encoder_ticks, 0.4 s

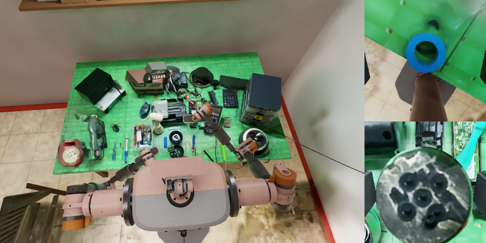R joints 141 -92 -127 -79 14 102 38, 536 -116 137, 41 0 -91, -2 -100 0, 68. L joints -97 -89 160 -123 8 126 -96, 302 191 99, 20 11 -97, 50 -87 1, 77. Camera -107 -1 1353, 46 -3 -88, -7 -100 0
3650,1001,605,1148,2208,3206,2486,68,944,1034,3873,648,2134,3486,960,77

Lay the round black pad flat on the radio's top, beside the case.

3771,969,580,1373,2353,3050,2239,27,965,1018,3850,646,2161,3488,1001,78
